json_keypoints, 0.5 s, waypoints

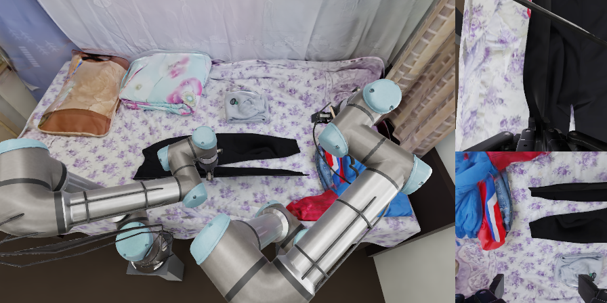R 373 -357 422, 49 0 -87, 0 100 0, 88. L 309 67 149, 12 1 -99, 99 11 13, 9. Camera -190 -33 1071, 55 3 -83, 4 -100 -1
{"right": {"points": [313.9, -357.2, 526.4, 373.3, -410.7, 422.0, 372.9, -303.1, 422.1]}, "left": {"points": [293.9, 65.8, 268.0, 323.3, 68.6, 150.7, 294.5, 65.5, 147.1]}}

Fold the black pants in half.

{"left": {"points": [331.7, 68.9, 289.3, 348.3, 71.1, 170.0, 328.3, 69.1, 168.9]}}
